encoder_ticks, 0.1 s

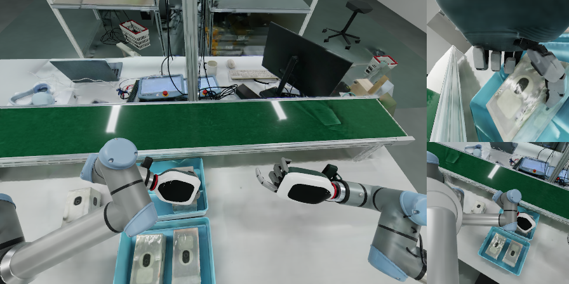R joints 40 -102 117 -146 -104 -175, 439 -209 225, 62 53 -58, -6 77 64, 93, tips 38 55 200, 45 165 207, 32 113 125, 3 132 143, -23 143 118. L joints -28 -127 -117 50 127 177, 409 111 88, 26 5 -97, 17 -99 -1, 88, tips -28 64 201, -35 167 209, -19 114 125, -3 124 104, 16 127 84. Camera 152 28 825, 55 -3 -83, 3 -100 6
2502,884,3385,388,861,61,93,38,55,200,45,165,207,32,113,125,3,132,143,-23,143,118,1728,607,719,2617,3489,4067,88,-28,64,201,-35,167,209,-19,114,125,-3,124,104,16,127,84

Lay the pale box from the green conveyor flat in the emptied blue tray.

2502,884,3385,388,861,61,96,38,55,200,45,164,207,32,113,125,3,132,143,-23,143,118,1728,613,720,2604,3489,4063,96,-28,64,201,-35,166,209,-19,114,125,-3,124,104,16,127,84
